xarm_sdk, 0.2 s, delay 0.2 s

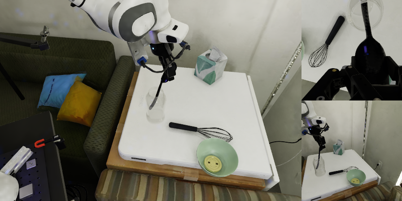R 647 124 253, 24 -4 -97, 18 98 0, 53. Camera 343 -363 739, 29 60 -74, 90 -43 0
arm.set_servo_cartesian([647.1, 123.5, 252.8, -179.9, 14.0, 169.9])
arm.set_gripper_position(507)

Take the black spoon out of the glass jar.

arm.set_servo_cartesian([659.0, 118.7, 364.3, -179.9, 14.2, 169.9])
arm.set_gripper_position(123)
